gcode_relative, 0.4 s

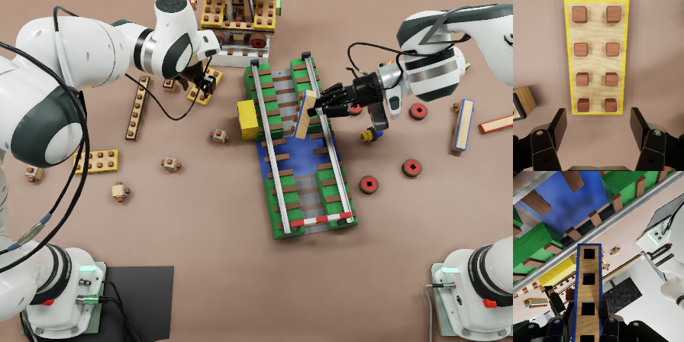R 400 -115 181, -15 92 -35, -85 6 52, 32. L 537 212 48, 0 0 -100, -41 -91 0, 68. Camera -93 19 1035, 35 1 -94, 0 -100 -1

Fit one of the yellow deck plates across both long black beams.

T1 G91 G1 X0.0 Y0.0 Z0.0 A0.0 B0.0 C0.0 S0.1
T2 G91 G1 X0.9 Y-0.2 Z-13.6 A0.0 B0.0 C0.0 S68.8
